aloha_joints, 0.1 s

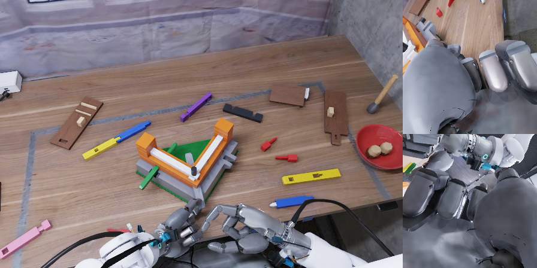R joints -86 -37 -22 -102 -3 52 3, 237 29 210, -17 98 0, -97 -17 -17, 25, tips -31 -140 247, -30 -175 249, -8 -135 151, 11 -139 143, 32 -146 135. L joints 69 54 28 -132 -112 20 49, 363 24 73, 52 -85 -8, -14 1 -99, 29, tips -22 148 240, -21 183 240, 0 141 147, 18 145 139, 35 150 128. Camera 48 86 883, 55 -12 -83, -21 -98 0
[1.210, 0.936, 0.491, -2.299, -1.955, 0.353, 0.859, 0.30, -0.022, 0.148, 0.240, -0.021, 0.183, 0.240, 0.000, 0.141, 0.147, 0.018, 0.145, 0.139, 0.035, 0.150, 0.128, -1.495, -0.648, -0.382, -1.785, -0.046, 0.914, 0.060, 0.26, -0.031, -0.140, 0.247, -0.030, -0.175, 0.249, -0.008, -0.135, 0.151, 0.011, -0.139, 0.143, 0.032, -0.146, 0.135]

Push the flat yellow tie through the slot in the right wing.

[1.256, 1.005, 0.465, -2.327, -1.973, 0.323, 0.819, 0.33, -0.022, 0.148, 0.240, -0.020, 0.182, 0.240, 0.000, 0.141, 0.147, 0.018, 0.145, 0.138, 0.035, 0.150, 0.128, -1.495, -0.648, -0.382, -1.785, -0.046, 0.914, 0.060, 0.26, -0.031, -0.140, 0.247, -0.030, -0.176, 0.249, -0.008, -0.135, 0.151, 0.011, -0.139, 0.143, 0.032, -0.146, 0.135]
